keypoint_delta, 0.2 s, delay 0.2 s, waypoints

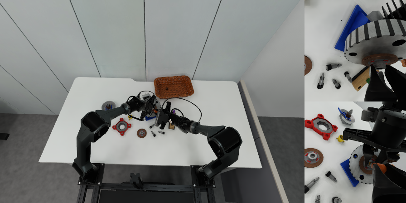R 43 844 447, -64 49 59, 24 -60 76, 15. L 15 894 495, 37 86 34, 48 -50 72, 22. Camera 1014, 1 85 52, 100 -2 0

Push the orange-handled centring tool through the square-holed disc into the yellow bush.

R500501501503491510495509487 L501503504486513483507490515
